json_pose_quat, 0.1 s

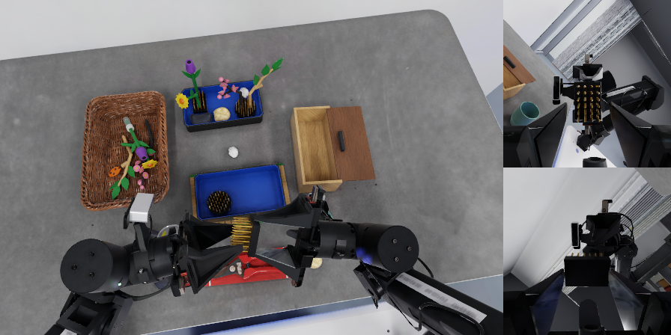R 234 -21 265, 15 97 20, -74 25 -63, 52. L 234 15 266, 11 -99 2, -66 -6 75, 53. Camera 161 0 743, 36 -5 -93, -13 -99 0
{"right": {"position": [0.234, -0.021, 0.265], "rotation": [0.726, -0.550, 0.310, 0.273], "gripper": 0.052}, "left": {"position": [0.234, 0.015, 0.266], "rotation": [0.654, 0.668, -0.209, 0.288], "gripper": 0.053}}

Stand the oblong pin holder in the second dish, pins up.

{"right": {"gripper": 0.012}, "left": {"position": [0.236, 0.006, 0.265], "rotation": [0.654, 0.667, -0.209, 0.290], "gripper": 0.052}}
